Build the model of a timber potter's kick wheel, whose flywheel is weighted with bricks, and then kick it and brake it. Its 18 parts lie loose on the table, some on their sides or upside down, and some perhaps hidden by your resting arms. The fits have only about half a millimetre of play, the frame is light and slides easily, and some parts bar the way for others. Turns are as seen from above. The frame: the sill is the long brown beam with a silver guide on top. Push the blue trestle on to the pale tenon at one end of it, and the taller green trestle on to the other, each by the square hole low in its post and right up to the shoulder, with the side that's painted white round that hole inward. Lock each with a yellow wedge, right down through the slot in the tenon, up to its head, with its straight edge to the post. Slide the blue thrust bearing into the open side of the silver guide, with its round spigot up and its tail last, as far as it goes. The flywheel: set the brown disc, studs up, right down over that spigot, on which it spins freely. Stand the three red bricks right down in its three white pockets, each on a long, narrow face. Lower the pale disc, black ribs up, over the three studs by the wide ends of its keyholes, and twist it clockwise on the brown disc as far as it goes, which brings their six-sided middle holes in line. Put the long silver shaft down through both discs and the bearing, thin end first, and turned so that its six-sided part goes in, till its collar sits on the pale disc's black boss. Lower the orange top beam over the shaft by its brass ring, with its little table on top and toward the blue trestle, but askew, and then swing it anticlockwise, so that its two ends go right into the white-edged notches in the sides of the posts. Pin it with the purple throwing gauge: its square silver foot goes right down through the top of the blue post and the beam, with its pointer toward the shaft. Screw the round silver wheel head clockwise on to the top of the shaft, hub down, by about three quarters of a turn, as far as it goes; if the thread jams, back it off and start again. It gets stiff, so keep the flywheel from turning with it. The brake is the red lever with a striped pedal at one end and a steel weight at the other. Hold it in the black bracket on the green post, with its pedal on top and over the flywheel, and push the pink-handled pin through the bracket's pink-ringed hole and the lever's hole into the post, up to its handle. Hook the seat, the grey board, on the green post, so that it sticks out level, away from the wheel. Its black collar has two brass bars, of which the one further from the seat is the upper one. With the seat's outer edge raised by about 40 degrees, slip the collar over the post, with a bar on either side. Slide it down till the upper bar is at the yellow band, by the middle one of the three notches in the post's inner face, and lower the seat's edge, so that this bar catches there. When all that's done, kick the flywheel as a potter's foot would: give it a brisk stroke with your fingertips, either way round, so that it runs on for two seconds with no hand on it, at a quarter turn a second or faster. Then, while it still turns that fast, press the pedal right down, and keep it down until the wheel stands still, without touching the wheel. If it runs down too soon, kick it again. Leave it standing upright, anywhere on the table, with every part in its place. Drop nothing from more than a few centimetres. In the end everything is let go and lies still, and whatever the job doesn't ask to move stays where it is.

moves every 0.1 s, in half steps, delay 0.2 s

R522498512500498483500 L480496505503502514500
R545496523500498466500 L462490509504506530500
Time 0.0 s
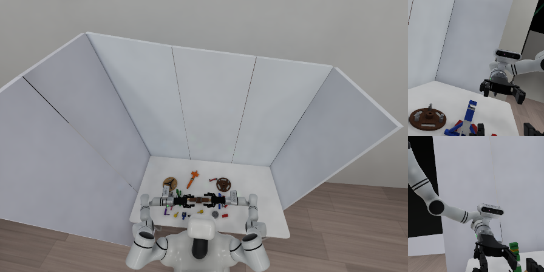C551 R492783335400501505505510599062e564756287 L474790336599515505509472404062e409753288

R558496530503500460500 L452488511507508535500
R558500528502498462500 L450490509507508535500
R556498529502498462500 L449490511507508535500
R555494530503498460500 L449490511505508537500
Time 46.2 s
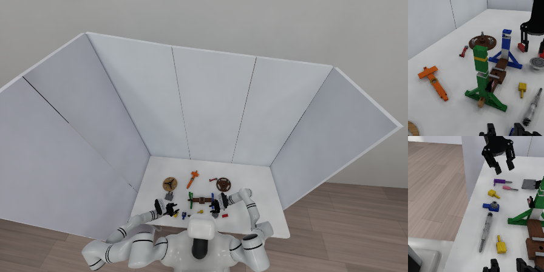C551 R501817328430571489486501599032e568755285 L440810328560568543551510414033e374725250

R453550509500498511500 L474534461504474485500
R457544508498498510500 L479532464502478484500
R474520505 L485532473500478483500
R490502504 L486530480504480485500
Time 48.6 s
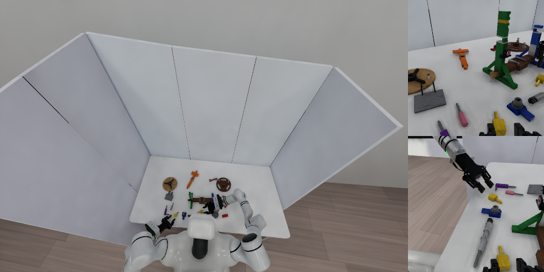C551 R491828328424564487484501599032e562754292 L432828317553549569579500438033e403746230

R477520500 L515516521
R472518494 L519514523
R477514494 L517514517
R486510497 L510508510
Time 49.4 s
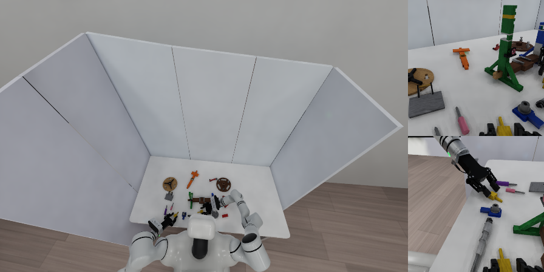C551 R486832328424564487484501599032e558754293 L435832323553549569579500439033e404749234

R486508497e501498504 L510508507
R490506496e504496504 L508506506
R499504501501500501491 L506504503500500500491
R499504501500500500491 L504504501500500500491
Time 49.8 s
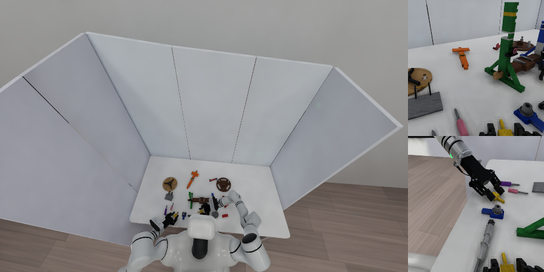C551 R483834328424564487484501599032e557754294 L437833324553549569579500439033e405750235

R497502500500502500471 L501502501500502500470
R497500500500500500475 L501500501501502501474
R500502497500500500481 L503500500501500501482
R499500496500500500482 L500502500500500500482
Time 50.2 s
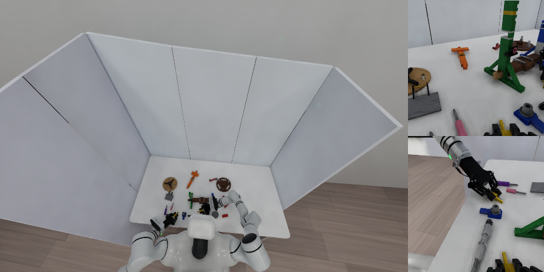C551 R483834328424564488484500599019e557754294 L437833325554549569579500438019e405751236

R499500496500500500481 L500500500500500500482
hold
hold
hold
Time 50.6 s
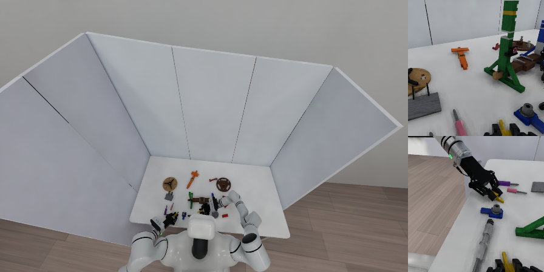C551 R483834328424564488484500599019e557754293 L437833325553549569579500439019e405750236

hold
R500468497 L501470501494500500490
R500438494 L504440504487502498490
R511432489 L507448510480502500490
R523440481 L508470511473502501490
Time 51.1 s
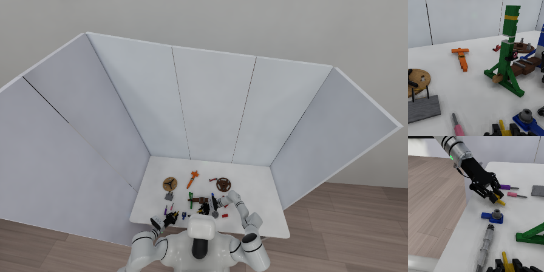C551 R482829327424563488484500599019e560754292 L438829326554550567579496439019e402748235

R520452483 L508478514480504503490
R531454489 L510480521480506503490
R541448491 L518482527473504501490
R541456496 L514478531482506504490
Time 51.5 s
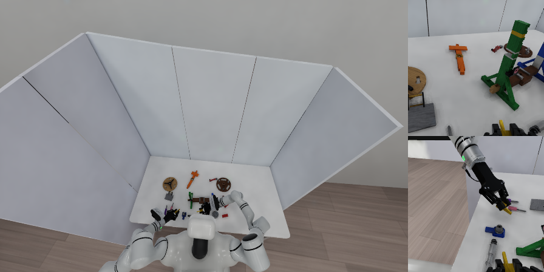C551 R485815324424564487484500599019e569753287 L442822328556562555579480442019e384736244

R547462499504498499490 L514480534483504505490
R555460502507496499490 L522482537475502502490
R551466503506496497490 L518478544483504503490
R555472508510494496490 L518480547483502503490
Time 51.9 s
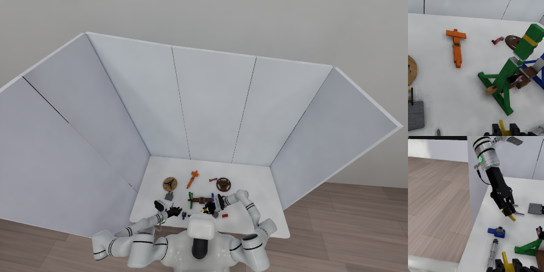C551 R492807323424564488483498598019e575751285 L446820331556570543579470446019e373724268

R562470512517490497490 L529490533473500504490
R558476511516492496490 L525486540480500503490e541450597
R558480513514492495490 L526486541480500503490
R563482519518490496490 L524496530472496502490
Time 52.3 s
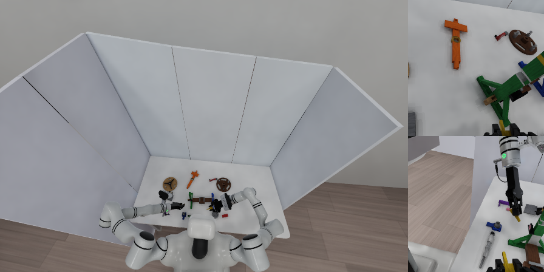C551 R504800326426567490477488597019e583746284 L452816340555578530579462451019e378710298

R558486522516492496490 L529492533480500503490
R531494509540466501490 L518496513468468493490
R510498502566436505490 L507500499451432484490e504502504
R501500499573428507490 L500500500448422484490e499504499
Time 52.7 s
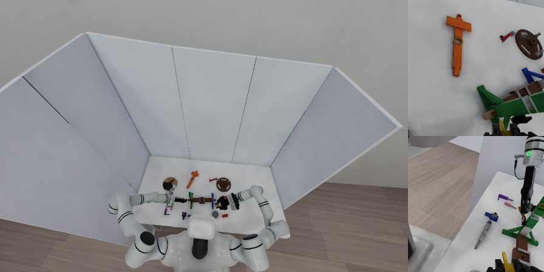C551 R514797329428569493462469587019e587743283 L456816345554582519583453471019e385705308

R501500501573430507490 L499502499451426484490
R500498500572430508490 L501502499449424482490
R500498500572430508490 L501500501449420482490
R500498500575430508490 L503498503449420482490
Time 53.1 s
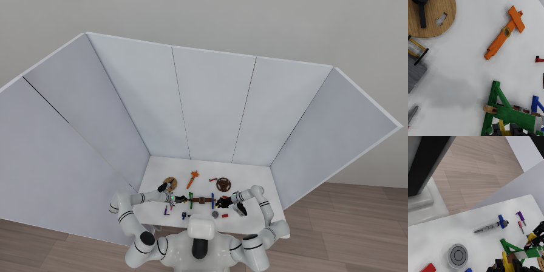C551 R514797329428569492431432526019e587743283 L455816345553583518572444542019e386705309

R500498500575428508490 L501498501449422482490
R500500500573428507490 L501498501449422482490
R500500500572430508490 L501500501449422482490
R499498501573430509490 L510502510460456494490
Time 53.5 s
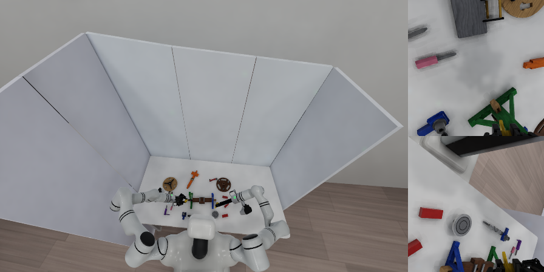C551 R515797328428569493443436448019e587743283 L456816345553583518523465591019e388704311

R499498501573430507490 L517504520472488502490
R525502517551454501490 L522502523479502504490
R550506535530478496490 L522506514476498504490
R542504529514492495490 L514506506483500503490
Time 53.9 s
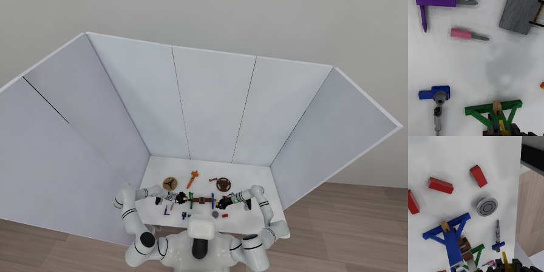C551 R516797329428569493482472406019e586743284 L458817348551585509502488599019e393704315

R524516533514490495490 L513518502489502503490
R521534547523484495490 L507536502489500503490
R504546550521486493490 L510524499493500501490e510542496
R480550542517488495490 L507508496e492528489
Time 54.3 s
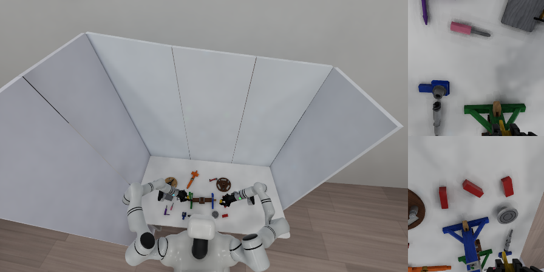C551 R523802338432573497490487401019e586741288 L459821350549587500501499600019e399708318

R477536531511492497490 L499504496
R474532525509494497490 L499502496
R471534522506494497490
R470530518504496499490
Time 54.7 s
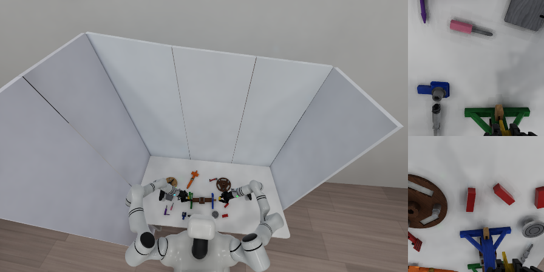C551 R520811344434575500496496400019e581743293 L460822350549587499501500600019e399713317

R477520517 Le489518489
R484520510503498500490 Le486522486
R489520506 L497504494
R490518504
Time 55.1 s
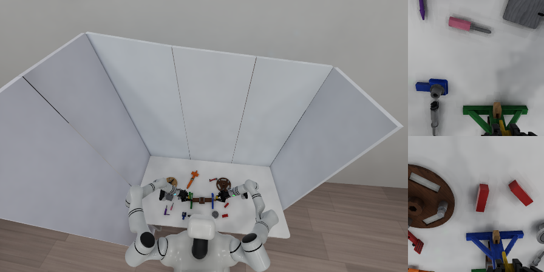C551 R516816347435576501498499400019e576744296 L460822350549587499502500600019e399714317

R491512506 L504496504
R493510504 L501498504
R496512504501498499490 Le492518489
R496512504 Le492518489
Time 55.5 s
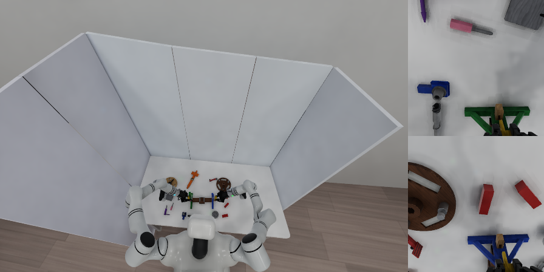C551 R514820348435576501498499400019e574744297 L460822350549587499502500600019e398715316

R493510504 L496504499
R494506503
hold
hold
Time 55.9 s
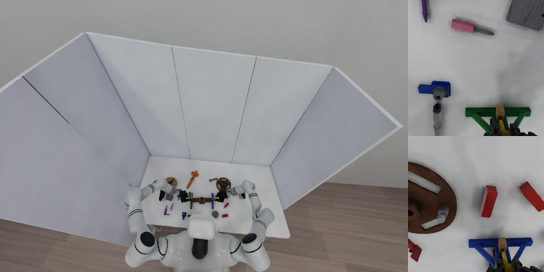C551 R513822349435576500498499400019e572745298 L460822349549587499501500600019e397717315

hold
hold
hold
hold
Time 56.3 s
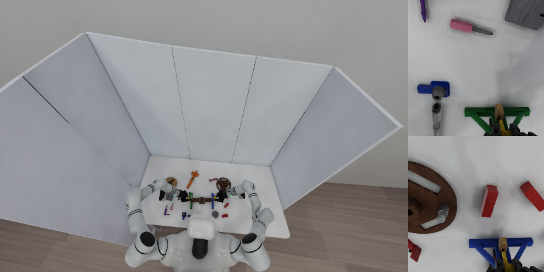C551 R513822349435576500498499400019e572745298 L460822350549587499501500600019e397717315

R499504499 L501504499
R496508496501500501490 L501510499500500497490
R497506497 L501508499
R500506497 L500508497
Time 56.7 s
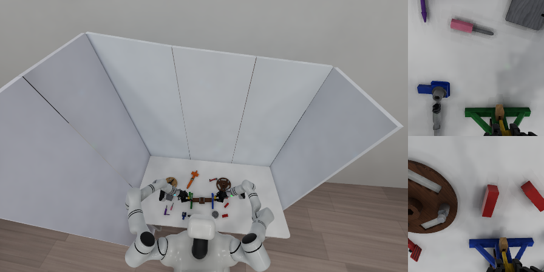C551 R513822349435576501499500400019e572745298 L460823350549587499502500600019e397718314

R501508499 L503506500
R500508500 L500506500
R500506500 L501506499
L501504499
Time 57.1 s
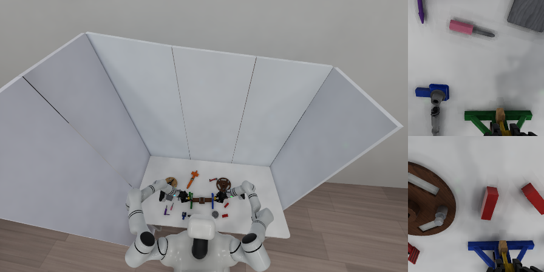C551 R513824348435576501499500400019e571745298 L460824350550587499501500600019e397719314

hold
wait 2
R497508500 L501508501
R497514500 L503514500
R497516500 L504516499
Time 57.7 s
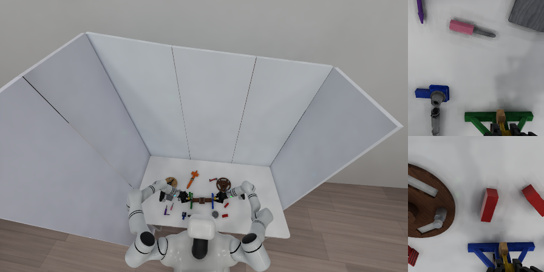C551 R513825348435576501499500400019e571745298 L460825350550587499501500600019e398721314

R497514500 L503514500
R497510500 L501510499
R497510500 L501510499
R497510500 L501514499
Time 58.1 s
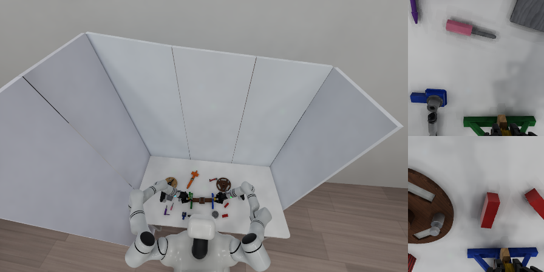C551 R513828348435576501499500400019e569746299 L461828350550587499501500600019e399723314

R499508501 L503512497
L501504499
hold
hold
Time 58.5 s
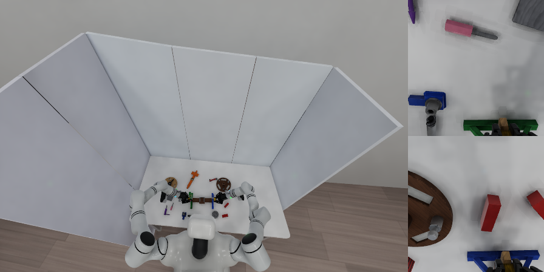C551 R512829348435576501499500400019e568746299 L461829350550587499501500600019e400724314

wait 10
R499502501 L501500499
R500500500 L500498500
R500500500501500501514 L500498500499500499514
R500500500501500501510 L500500500499500499510
R500500497499502501507 L500500500500500500508
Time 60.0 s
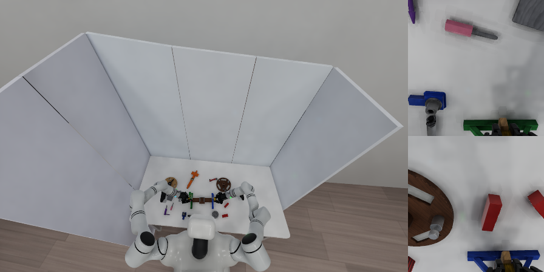C551 R512829348435576501499501400020e568746299 L461829350550587499501500600020e400724314

hold
hold
hold
R523472500 L480470503
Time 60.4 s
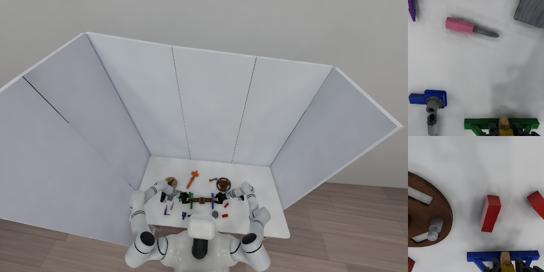C551 R512829348434575501498500400028e569746299 L461829349551586499501501600028e400724314

R547446499 L463440502
R542464503 L462450481503502517534
R518492502 L474470456504504533534
L487480440507510533522
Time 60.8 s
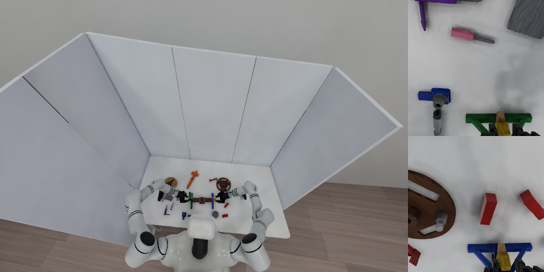C551 R518822348434575501498500400028e573745297 L455822347546589499500502600040e397715314

L488484445510510530506e517434520
L492488452505508523500e515464513
L494496456505512520500
L492502455504508521500
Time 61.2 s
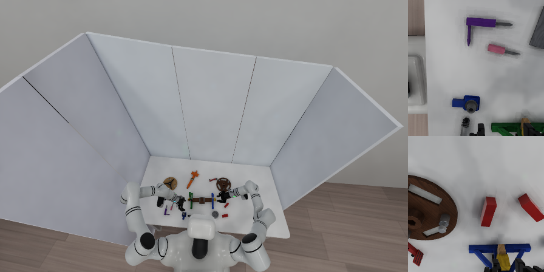C551 R518823348434575501498500400028e574744297 L453820334526597499503500600061e398701319

L501500458504510518500
L502502465501508516500
L502500479500506508500e499524499
L503506486501504507500e493536496
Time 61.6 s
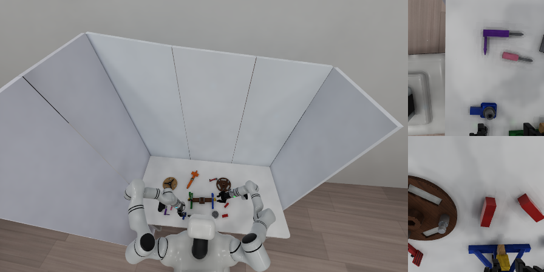C551 R518823348434575501498500400028e574744297 L451820326512599500506499600061e403700321

L496516482500502508500
L500516480498504507500
L502512487498502507500
L502510490500502508500e500542494
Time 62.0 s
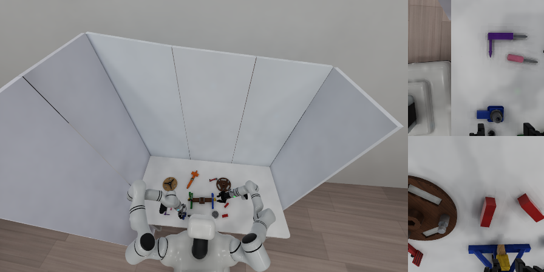C551 R518823348434575501498500400028e574744297 L451821324507600501508499600061e404704321

L502510490501502507500e494550489
L499514484498502507500
L499510487
L504504496e496522493
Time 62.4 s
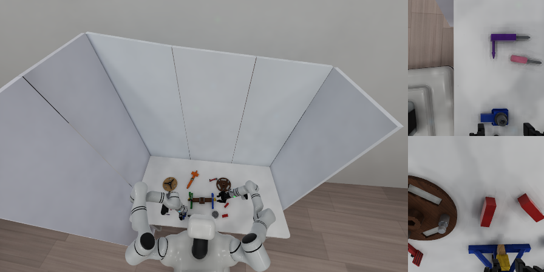C551 R518823348434575501498500400028e574744297 L450824322500600501509499600061e405711321

Le492518491
L501502496
hold
hold
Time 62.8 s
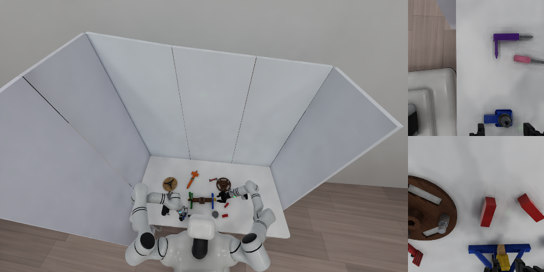C551 R518823348434575501498500400028e574744297 L451824321500600501510499600061e405714320

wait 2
L501516499
L500530500
L500532497e490550479
L503526497e488554473
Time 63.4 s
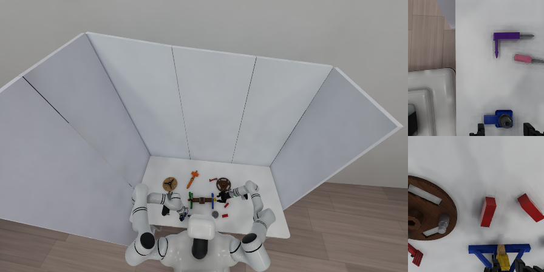C551 R518823348434575501498500400028e574744297 L451826321500600501510499600061e405715319

L500518494
L499514496
L500512500e492532480
L501514499e490540473
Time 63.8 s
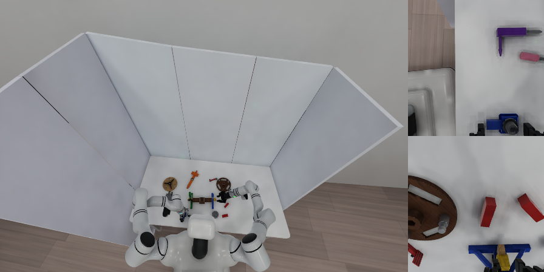C551 R518823348434575501498500400028e574744297 L451831321500600501510499600061e404724316

L499516496
L499516496
L499512499
L500506497500500500493e495520483
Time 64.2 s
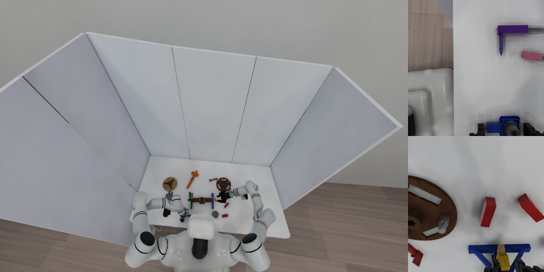C551 R518823348434575501498500400028e574744297 L451834321500600501510499600061e403729312

L500502500500500500493e495522483
L500502497500500500460
L499502499500500500460
L499500499500500500460
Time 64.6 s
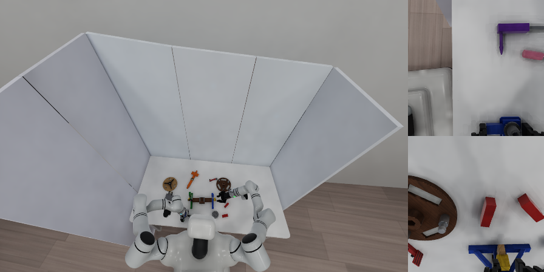C551 R518823348434575501498500400028e574744297 L452835321500600501510499599049e403731311

L499500499500500500460
L500500500500500500460
hold
hold
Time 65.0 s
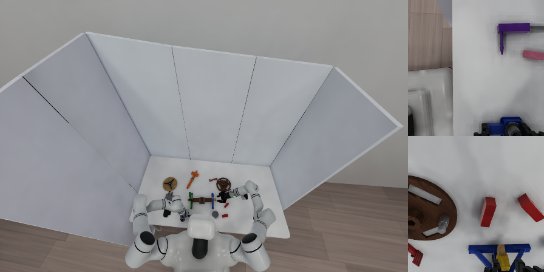C551 R518823348434575501498500400028e574745296 L452835321500600501510499600049e403730311

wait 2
R502492487511490497500 L503470503500504500490
R503482475520480495500 L507440504500508500490
R507490479513488496500 L506452509501506501490
R506494475511490497500 L522466514501514501490e518498510
R499490465517484497500 L545464520501524501490e538498519
R499494467514486497500 L548468518501522499490
